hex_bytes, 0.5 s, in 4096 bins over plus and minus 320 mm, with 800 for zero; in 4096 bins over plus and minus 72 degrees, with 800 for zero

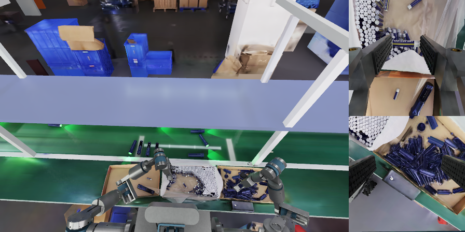R 411 1084 375, -5 98 21, 83 -7 56, 92. L -35 1161 460, 18 98 0, 2 0 -100, 42. Camera 1302, -1 74 67, 100 1 0

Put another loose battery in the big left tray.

8008008008008008000207677C87A3800800800FFF
